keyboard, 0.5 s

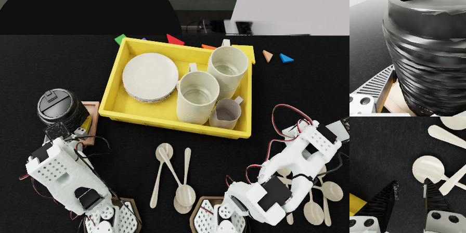R 279 486 138, 16 97 15, 37 9 -93, 21. L -270 525 208, -63 27 73, 78 16 61, 83. Camera 559, 3 91 42, 100 -3 0

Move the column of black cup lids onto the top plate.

R> d36 f10 s54 k5 e32 j12 L> d1 w1 x16
